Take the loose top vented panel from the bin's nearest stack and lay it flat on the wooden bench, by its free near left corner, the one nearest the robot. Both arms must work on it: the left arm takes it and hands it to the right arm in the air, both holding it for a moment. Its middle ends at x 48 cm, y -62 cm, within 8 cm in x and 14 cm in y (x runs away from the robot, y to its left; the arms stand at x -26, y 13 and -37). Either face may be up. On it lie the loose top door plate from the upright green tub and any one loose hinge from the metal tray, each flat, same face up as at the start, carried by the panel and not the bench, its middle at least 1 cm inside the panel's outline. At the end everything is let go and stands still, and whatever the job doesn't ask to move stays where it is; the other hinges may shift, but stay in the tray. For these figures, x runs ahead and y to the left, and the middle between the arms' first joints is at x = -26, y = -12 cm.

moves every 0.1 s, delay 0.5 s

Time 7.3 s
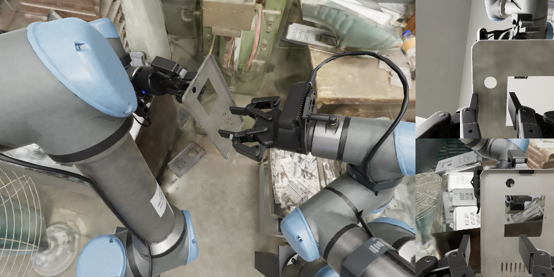C566 R505609310415537538541500591056 L493600329585463462534593485035

R473515512
R473515512
R478511510
R483507507
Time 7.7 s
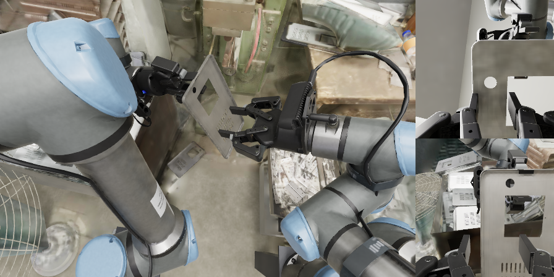C566 R505609310415537538541500591056 L493600329585462462534593485035

R488504506
R489505505
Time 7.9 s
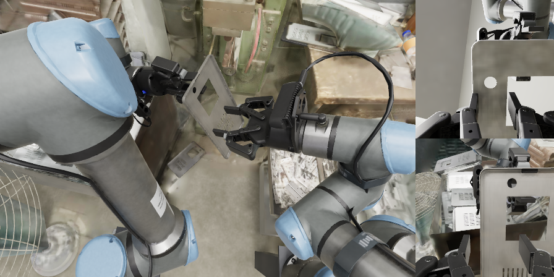C566 R501611311416538538541500591056 L493600329585462462534593485035

R493503504500500500460
R497501501499500500460
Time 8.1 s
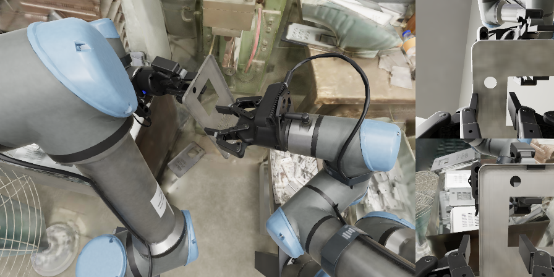C566 R496614314416538538541500591056 L493600329585462462534593485035

R499499500500500500460
R500500500500500500460
